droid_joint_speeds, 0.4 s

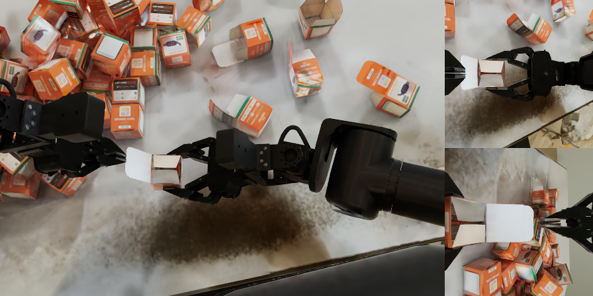R joints -25 -35 72 -96 -31 6 17, 353 87 58, 20 90 -39, 97 -22 -2, 47. L joints -34 62 -52 -115 12 25 -69, 372 163 153, -12 -55 -83, -97 24 -1, 0. Camera 164 41 828, 27 -6 -96, -20 -98 0

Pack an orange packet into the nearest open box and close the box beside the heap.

[0.00, 0.00, 0.00, 0.00, 0.00, 0.00, 0.00, 0.97, 0.04, 0.01, 0.02, 0.10, 0.05, -0.13, 0.01, 1.00]
